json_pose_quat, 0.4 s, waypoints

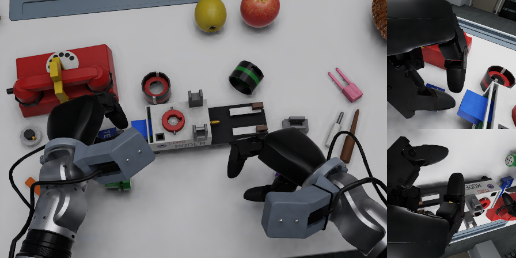R 214 -56 78, -17 57 -80, 83 52 19, 26, tips 4 67 127, 3 100 122, -41 42 60. L 322 125 44, 7 -46 -89, -99 11 -13, 8, tips 8 -76 116, 4 -98 122, -40 -49 61. Camera 54 30 776, 34 -3 -94, -8 -100 0
{"right": {"position": [0.214, -0.056, 0.078], "rotation": [0.218, -0.435, -0.844, -0.226], "gripper": 0.026, "thumb": [0.004, 0.067, 0.127], "index": [0.003, 0.100, 0.122], "middle": [-0.041, 0.042, 0.060]}, "left": {"position": [0.322, 0.125, 0.044], "rotation": [0.126, 0.638, -0.733, 0.201], "gripper": 0.008, "thumb": [0.008, -0.076, 0.116], "index": [0.004, -0.098, 0.122], "middle": [-0.040, -0.049, 0.061]}}

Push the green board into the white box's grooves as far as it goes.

{"right": {"position": [0.215, -0.056, 0.078], "rotation": [0.217, -0.435, -0.844, -0.226], "gripper": 0.032, "thumb": [0.004, 0.068, 0.127]}, "left": {"position": [0.323, 0.116, 0.044], "rotation": [0.122, 0.636, -0.735, 0.199], "gripper": 0.005}}
